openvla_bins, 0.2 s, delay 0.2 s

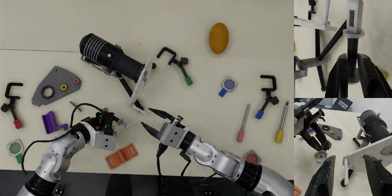R 4 51 690, -82 -47 32, 48 -87 -7, 34. L -106 57 770, 55 -34 76, -17 85 50, 12. Camera 840, 0 -25 -97

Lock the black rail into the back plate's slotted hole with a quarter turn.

126 130 129 120 129 129 109 133 126 126 127 133 124 0
